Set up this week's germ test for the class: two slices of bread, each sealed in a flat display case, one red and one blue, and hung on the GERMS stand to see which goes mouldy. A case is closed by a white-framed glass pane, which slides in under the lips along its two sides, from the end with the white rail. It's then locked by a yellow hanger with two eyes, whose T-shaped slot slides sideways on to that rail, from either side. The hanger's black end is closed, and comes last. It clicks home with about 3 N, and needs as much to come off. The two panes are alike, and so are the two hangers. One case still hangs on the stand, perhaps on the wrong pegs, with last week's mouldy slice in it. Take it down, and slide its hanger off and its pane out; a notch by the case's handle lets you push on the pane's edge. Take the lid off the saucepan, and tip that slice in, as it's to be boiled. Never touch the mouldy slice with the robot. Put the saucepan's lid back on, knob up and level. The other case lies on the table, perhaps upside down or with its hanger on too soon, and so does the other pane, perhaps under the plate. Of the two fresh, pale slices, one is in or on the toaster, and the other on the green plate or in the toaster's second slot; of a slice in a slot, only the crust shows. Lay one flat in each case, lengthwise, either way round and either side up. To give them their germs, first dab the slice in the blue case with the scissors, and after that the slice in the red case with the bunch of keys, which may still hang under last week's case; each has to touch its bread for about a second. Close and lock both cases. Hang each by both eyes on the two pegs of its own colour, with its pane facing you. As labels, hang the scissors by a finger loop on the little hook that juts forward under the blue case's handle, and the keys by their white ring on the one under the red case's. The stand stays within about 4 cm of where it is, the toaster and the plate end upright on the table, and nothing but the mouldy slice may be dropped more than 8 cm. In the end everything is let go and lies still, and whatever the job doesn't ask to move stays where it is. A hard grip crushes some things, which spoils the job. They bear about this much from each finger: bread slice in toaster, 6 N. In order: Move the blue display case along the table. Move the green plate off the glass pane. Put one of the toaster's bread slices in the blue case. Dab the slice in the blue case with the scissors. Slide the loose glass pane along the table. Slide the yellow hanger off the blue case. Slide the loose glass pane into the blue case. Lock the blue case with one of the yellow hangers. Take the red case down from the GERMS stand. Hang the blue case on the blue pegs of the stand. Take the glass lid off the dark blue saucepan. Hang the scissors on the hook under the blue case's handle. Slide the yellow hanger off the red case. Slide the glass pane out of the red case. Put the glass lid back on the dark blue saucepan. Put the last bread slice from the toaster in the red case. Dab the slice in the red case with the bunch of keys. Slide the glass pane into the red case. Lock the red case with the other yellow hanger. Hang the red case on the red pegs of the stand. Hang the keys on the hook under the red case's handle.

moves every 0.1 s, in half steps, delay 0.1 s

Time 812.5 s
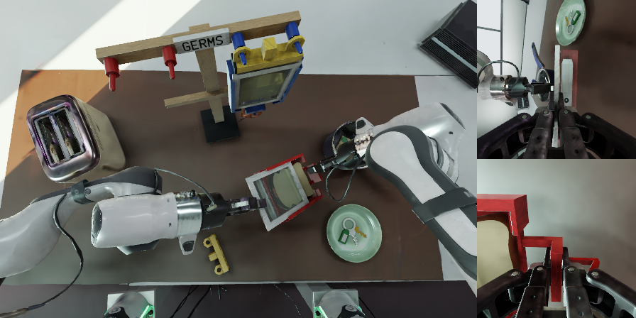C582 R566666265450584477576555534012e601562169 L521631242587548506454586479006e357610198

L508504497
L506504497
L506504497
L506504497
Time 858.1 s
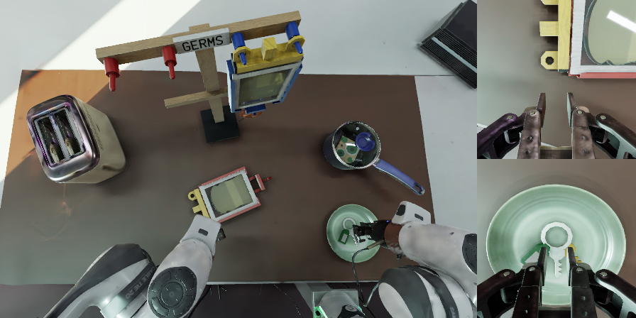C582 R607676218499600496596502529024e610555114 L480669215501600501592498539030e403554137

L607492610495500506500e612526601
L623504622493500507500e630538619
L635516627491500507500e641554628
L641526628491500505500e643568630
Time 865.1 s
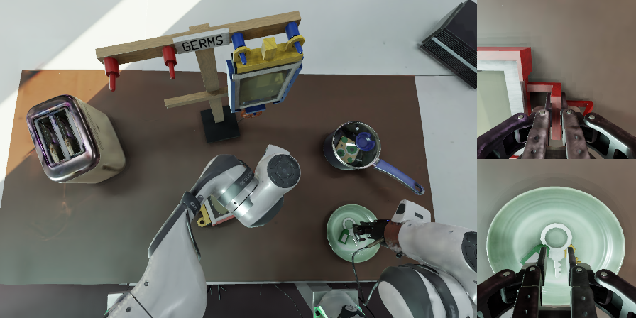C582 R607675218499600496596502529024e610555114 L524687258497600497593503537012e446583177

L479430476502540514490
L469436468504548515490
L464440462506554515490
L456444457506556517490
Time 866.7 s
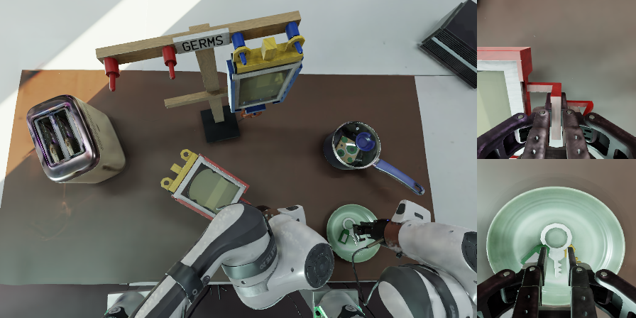C582 R607675218499600496596502529024e610555114 L509668236469593520577536448012e435566159

L456440477530552521490
L455440485532552522490
L452440501534550522490
L450440513536548520490
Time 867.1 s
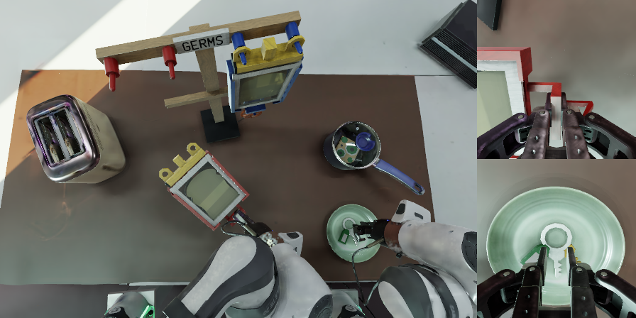C582 R607675218499600496596502529024e610555114 L504663232464586537558552437012e430561152

L449440527540546520490
L448440537542544521490
L447440546546542519490
L448440553548540517490
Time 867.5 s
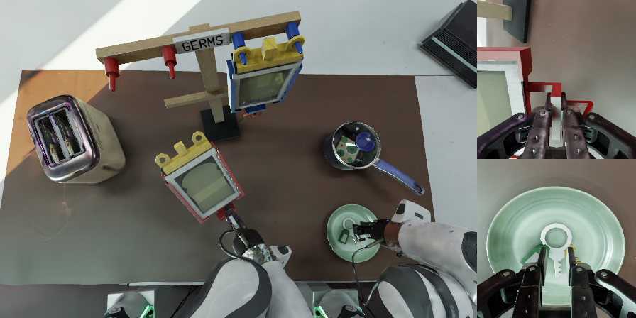C582 R607675218499600496596502529024e610555114 L496658237463573558537568438012e424558148

L445440560549536515490
L445440564549534513490
L448442571547530511490
L452442573545528511490
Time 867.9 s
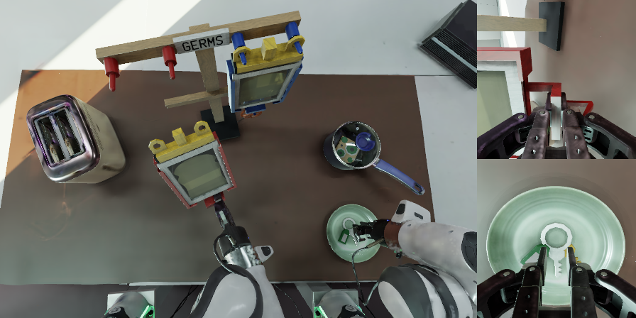C582 R607675218499600496596502529024e610555114 L487654247466553578519585450012e420557146

L465448561537524508490
L471450561536520506490
L477448566536520506490
L476448574538518506490
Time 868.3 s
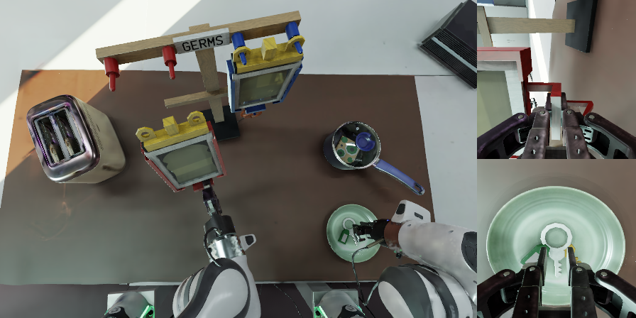C582 R607675218499600496596502529024e610555114 L480650259469536588510593465012e418557147

L475452580538516506490
L479458580536512506490
L486464573534512506490
L495466562530510503490
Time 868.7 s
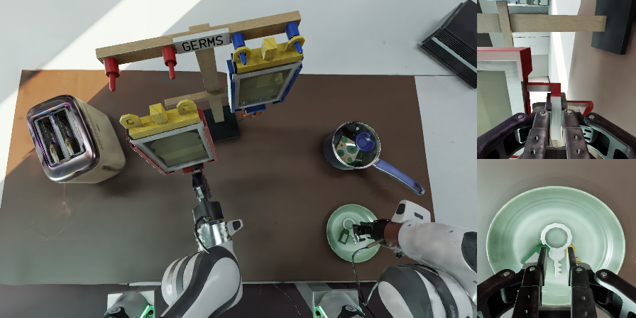C582 R607675218499600496596502529024e610555114 L473645270472520594504598480012e419557150

L509470545524510503490
L516468540520510502490
L518466536518510500490
L516464536518510500490
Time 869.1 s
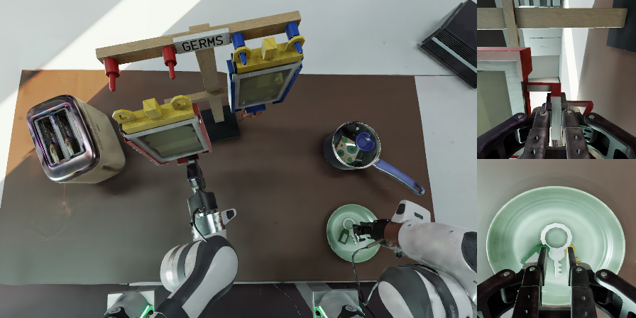C582 R607675218499600496596502529024e610555114 L470645277473512596501599488012e421558153

L514466534518510500490
L515470530516510500490
L515472528514510500490
L517472526514510500490
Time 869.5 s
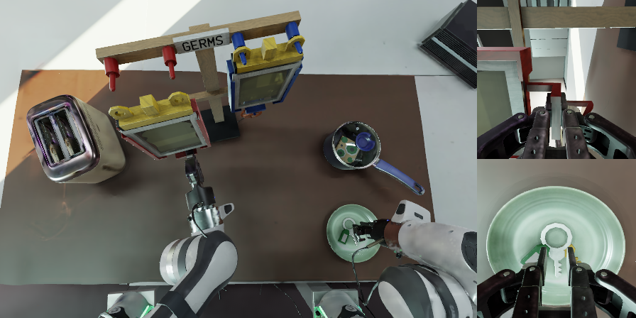C582 R607675218499600496596502529024e610555114 L468644281474506596500600493012e422559155

L517472526514508502490
L518472522514508500490
L520474516512508499490
L523476513510510499490
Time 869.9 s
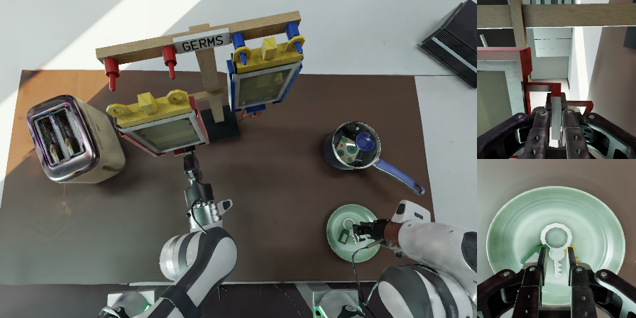C582 R607675218499600496596502529024e610555114 L467643283473504596499600496012e423560156

L523476511508510499490
L523476509508510499490
L521476508508508499490
L517480506506506499490
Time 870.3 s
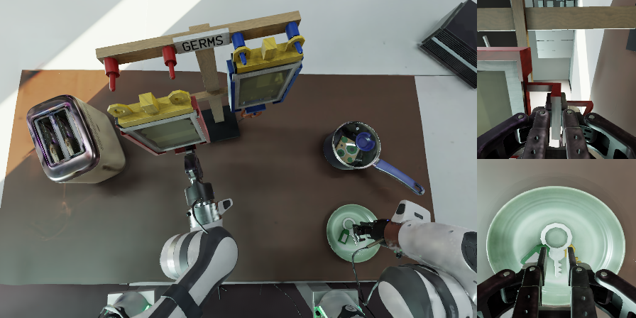C582 R607675218499600496596502529024e610555114 L469642284475502597499600498012e423560156

L512486503
L506492501
L502498498
hold
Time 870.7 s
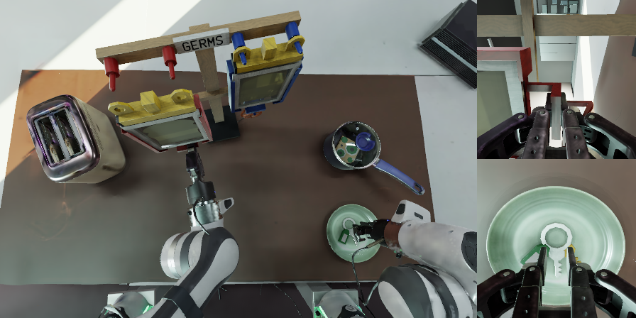C582 R607675218499600496596502529024e610555114 L470640285477500597500600500012e423560156

hold
hold
hold
hold
hold
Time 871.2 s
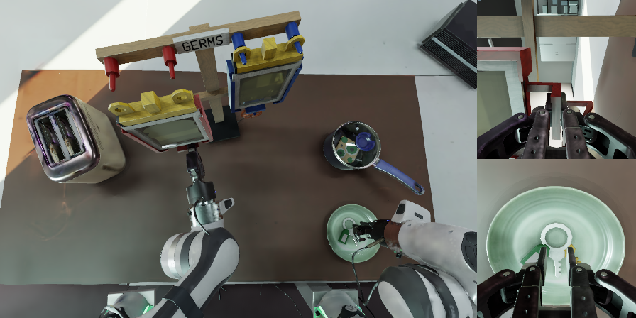C582 R607675218499600496596502529024e610555114 L471640285477500597500600500012e423560156

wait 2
L495502506
L490502515
L488502521502500500490
L489504525
L493504525
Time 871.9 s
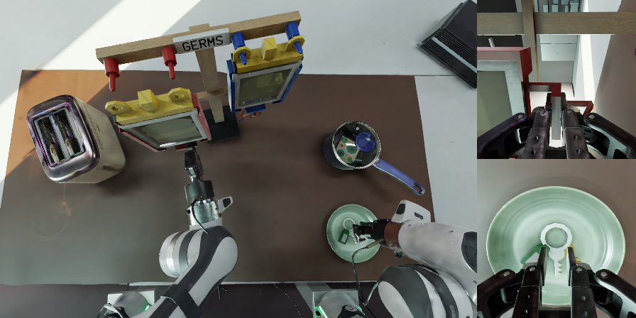C582 R607675218499600496596502529024e610555114 L469640286477499597500600501012e423560157

L495504526502500498490
L497504528
L497504530
L497502526
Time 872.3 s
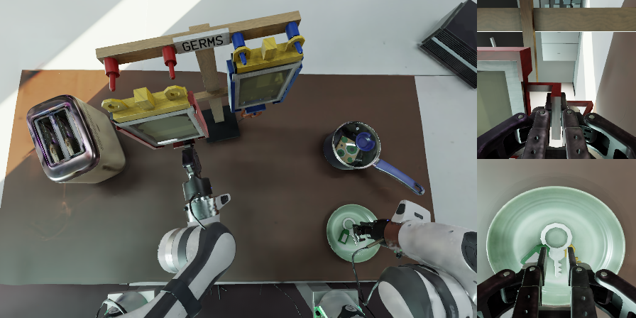C582 R607675218499600496596502529024e610555114 L467640288477498597500600502012e424561158

L500502522
L502502516
L502502514
L503502512
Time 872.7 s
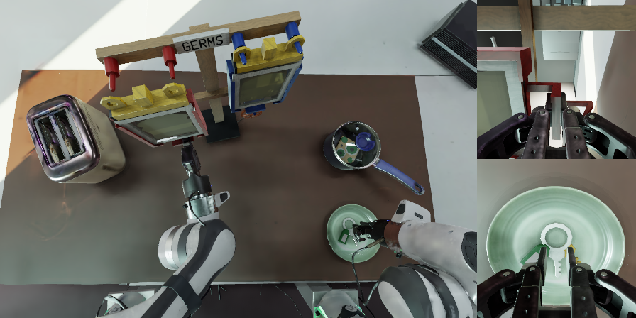C582 R607675218499600496596502529024e610555114 L467640289477497597500600503012e424561159

L503502512
L503502512
L505504509
L506504505
L504502500
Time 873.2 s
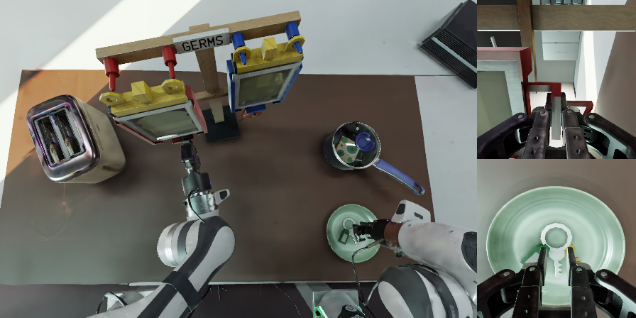C582 R607675218499600496596502529024e610555114 L467640291477497597500600503012e424561159

L504502498
hold
hold
hold
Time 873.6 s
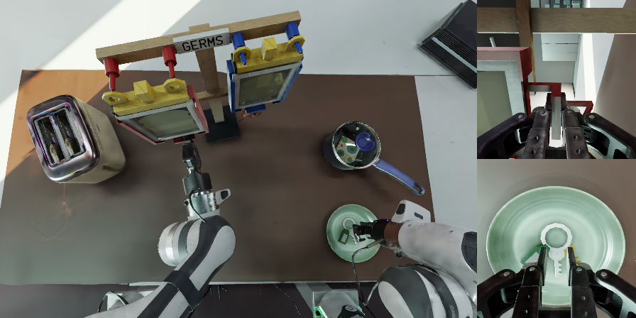C582 R607675218499600496596502529024e610555114 L468641291477498597501600502012e424562160

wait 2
L498500504
L497500508
L497500512
L498500514
L498502516
L498502516
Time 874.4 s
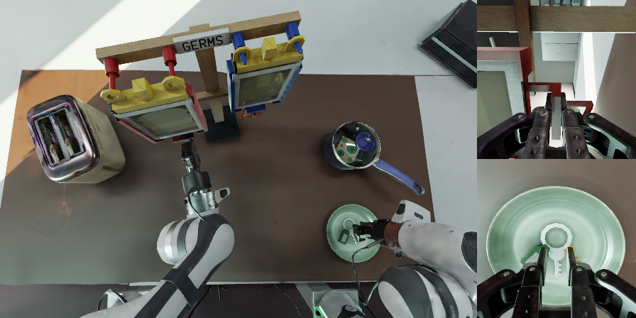C582 R607675218499600496596502529024e610555114 L467640292477498597501600502012e424562160

L498504518
L498504518
L498504518
L498502518
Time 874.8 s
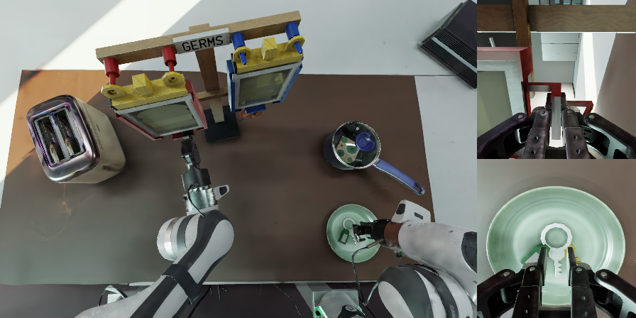C582 R607675218499600496596502529024e610555114 L467641294477498597500600502012e425562161

L496502518
L496502518
L496502514
L497502510
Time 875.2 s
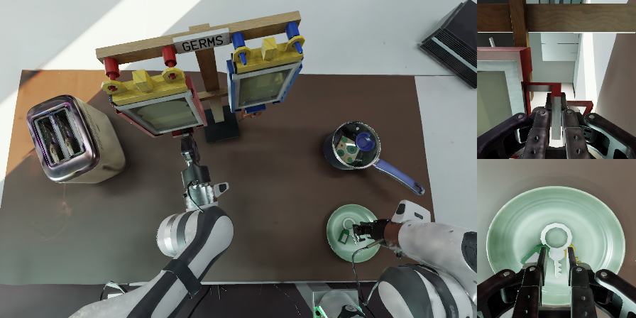C582 R607675218499600496596502529024e610555114 L466641296477498597500600502012e425563162

L499502508
L499500506
hold
hold
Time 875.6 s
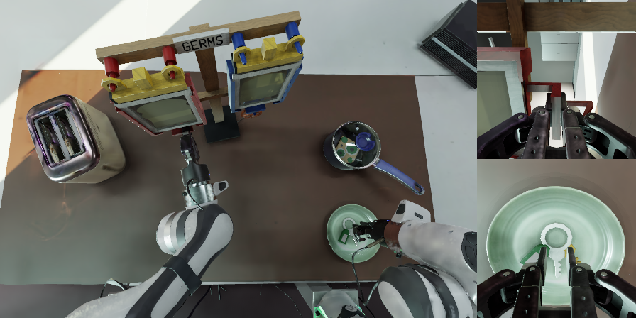C582 R607675218499600496596502529024e610555114 L466641297477498597500600502012e426563163

hold
L504500496
L504500496
hold
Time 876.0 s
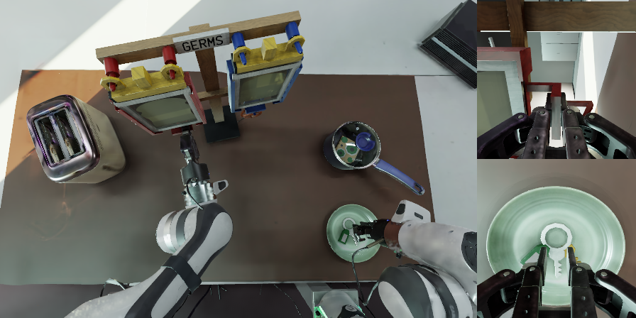C582 R607675218499600496596502529024e610555114 L466641297477498597500600502012e426563163

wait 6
L498502502
L497502506
L497504508
L497506512
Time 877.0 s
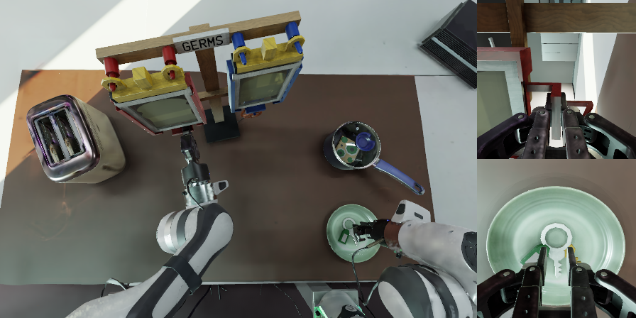C582 R607675218499600496596502529024e610555114 L466641297477498597500600502012e426563163

L496506514
L498506516
L498504514
L501504510
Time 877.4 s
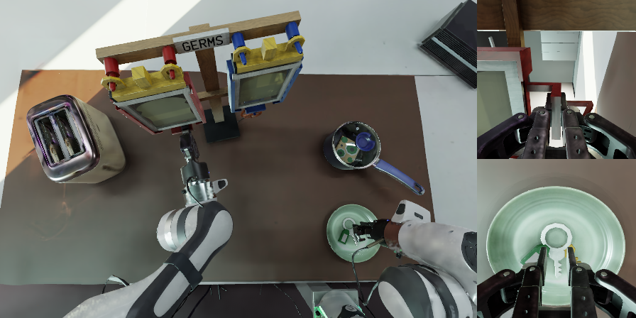C582 R607675218499600496596502529024e610555114 L465642298477498597500600502012e427564164

L501502508
L501500506
L501500506
L499500506
L500500504
L500502504
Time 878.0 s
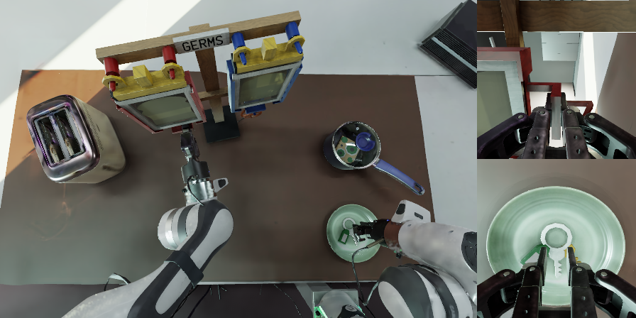C582 R607675218499600496596502529024e610555114 L465642299477497597500600503012e427564164

hold
hold
hold
hold
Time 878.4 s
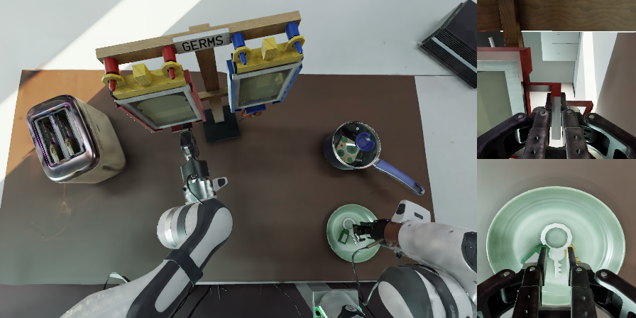C582 R607675218499600496596502529024e610555114 L465643300477498597500600502012e427564164

hold
hold
L500500498502500500514
L500500498502500500512
L500500500502500500512
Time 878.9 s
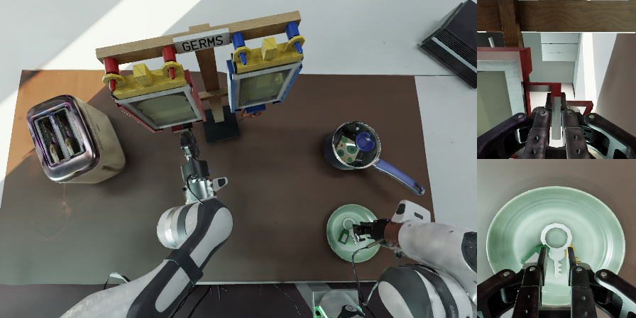C582 R607675218499600496596502529024e610555114 L466642300477498597500600502016e427564164

L498502498
L496510496
L496508496
L496506496
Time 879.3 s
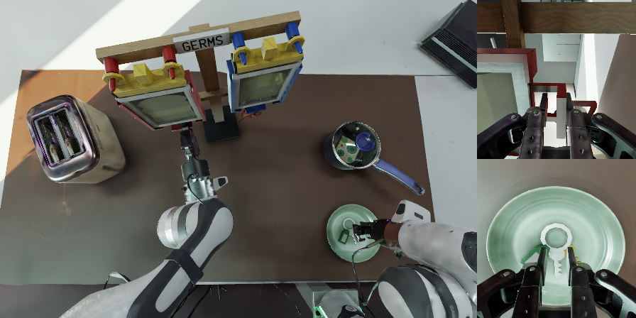C582 R607675218499600496596502529024e610555114 L466642300477497597500600503024e427564165

L496506496
L496506496
L496506496
L496506496
L503508474
L507508452
L511506433
L513500417
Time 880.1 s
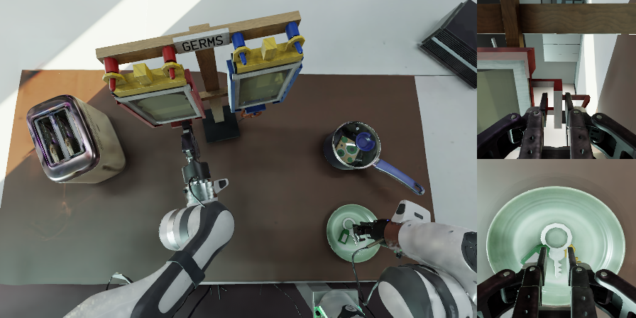C582 R607675218499600496596502529024e610555114 L467643298478496597500600504024e427564164

L492482407
L473464400496496498500
L456456407494496495500
L431444410487488487500
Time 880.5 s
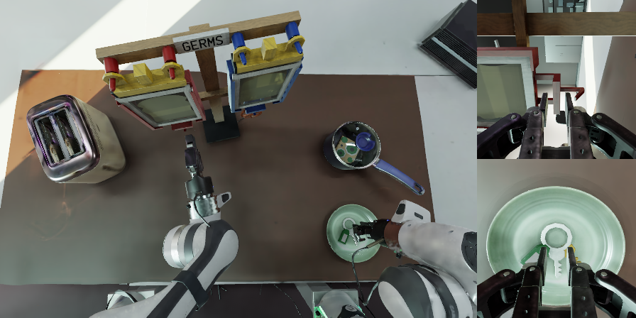C582 R607675218499600496596502529024e610555114 L468643287478495598499600505024e425562159

L413434412480480478500
L406430417473476471500
L412430422467476466500
L413432426466476464500
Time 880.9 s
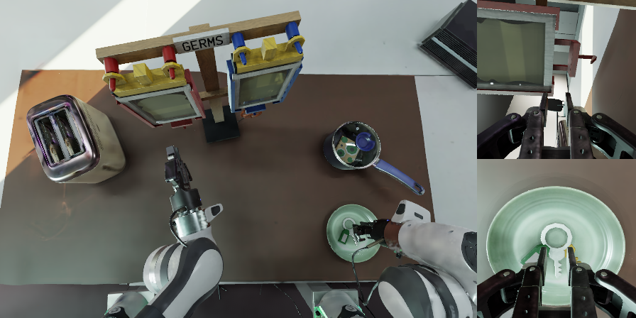C582 R607675218499600496596502529024e610555114 L456633276466506594513599498024e412556147

L413436432466476462500
L412442436466476462500
L414446438466478462500
L418448439466478460500
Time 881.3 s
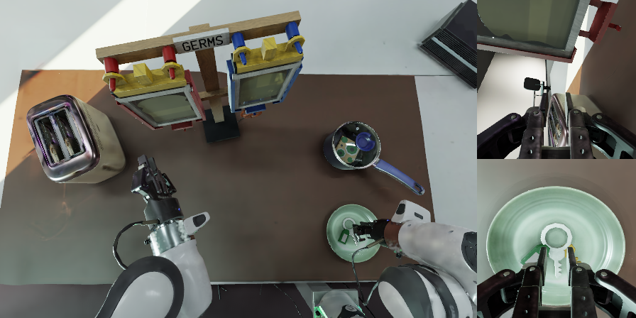C582 R607675218499600496596502529024e610555114 L444625269456523587530595489024e399554136

L420450437466480458500
L424448439466480458500
L426444440468480458500
L426440442468480458500
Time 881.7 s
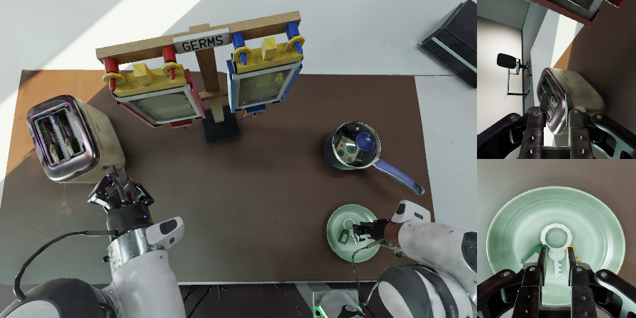C582 R607675218499600496596502529024e610555114 L430616260450547573552583482024e386555125

L428436444470480459500
L431436446470480459500
L433436448471480457500
L442444456472484461500
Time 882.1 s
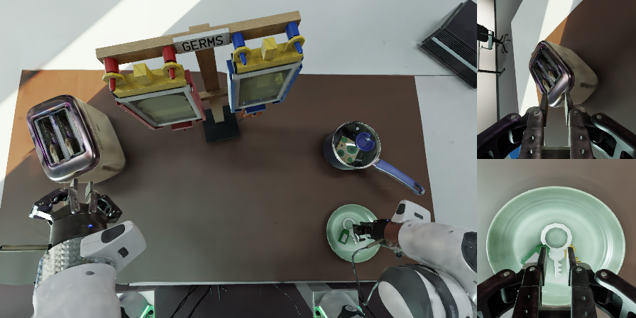C582 R607675218499600496596502529024e610555114 L418609253450563559568571481024e377558119

L452450461476488465500
L475466475483496474500
L496480485490502483500
L509490493493506489500
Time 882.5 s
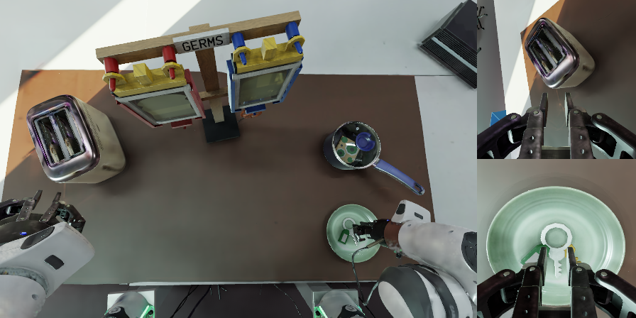C582 R607675218499600496596502529024e610555114 L410603247454575548578559482024e373560116

L513494495495506491500
L513494495495508491500
L512494497495508491500
L510492499497506494500
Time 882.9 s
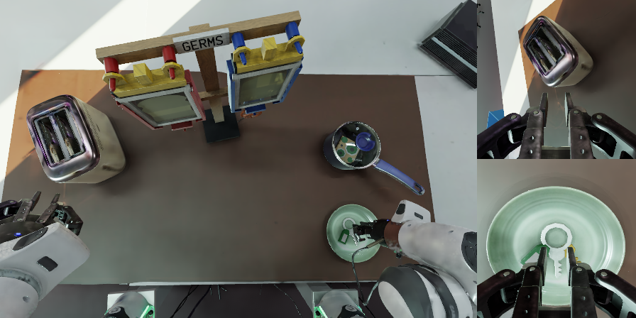C582 R607675218499600496596502529024e610555114 L410603247456576547579558481024e372560116

L506492501499506494500
L504496500
L504500500
L504502500
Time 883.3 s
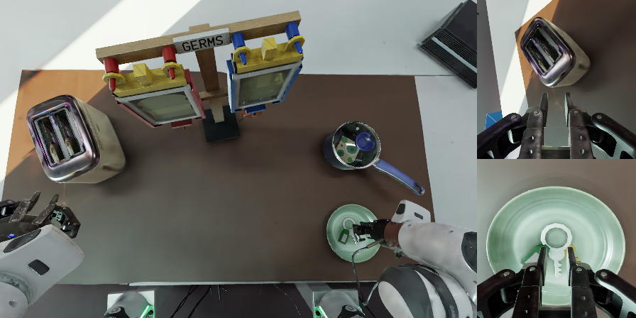C582 R607675218499600496596502529024e610555114 L410601247458578547580556479024e372561115

L504502500
L504502500
L502504498
hold
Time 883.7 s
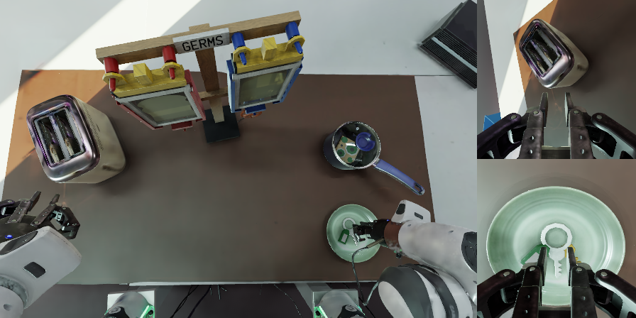C582 R607675218499600496596502529024e610555114 L411601247460578548581555478024e371561116

L500504498
L500504498
hold
hold
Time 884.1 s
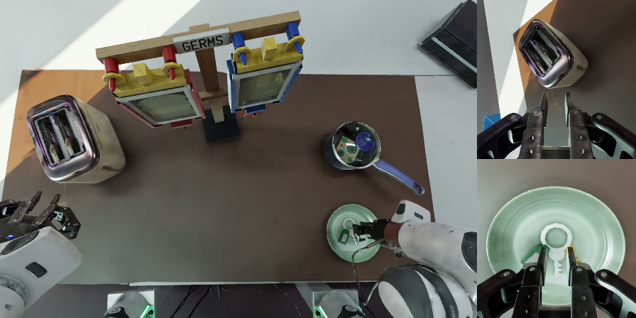C582 R607675218499600496596502529024e610555114 L411601247460578548581555478024e371561116

hold
hold
hold
hold
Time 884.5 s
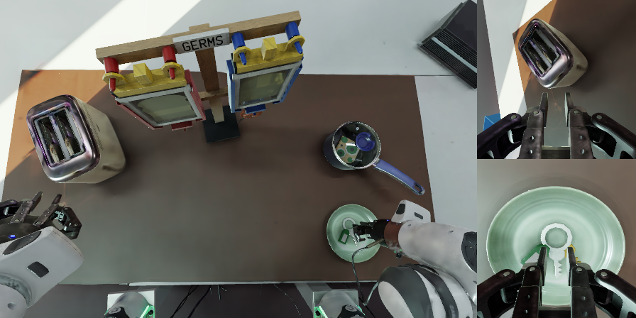C582 R607675218499600496596502529024e610555114 L411602247460578547580555478024e371561116

hold
hold
hold
hold
hold
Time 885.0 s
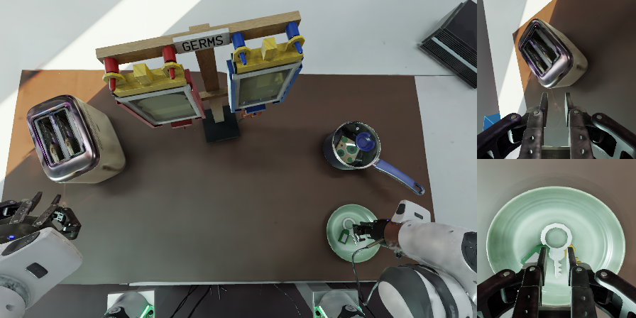C582 R607675218499600496596502529024e610555114 L411602247460578548581555478024e371561115

hold
hold
hold
hold
hold
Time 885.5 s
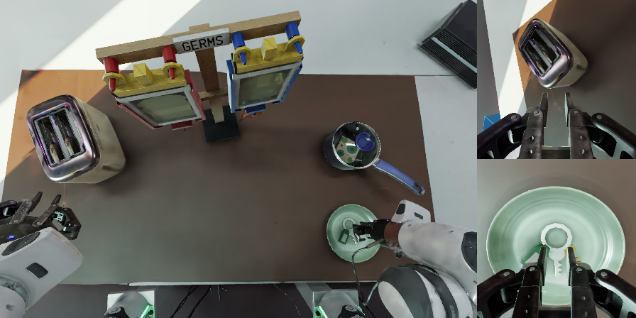C582 R607675218499600496596502529024e610555114 L411602247460578548581555478024e371561115

hold
hold
hold
hold
hold
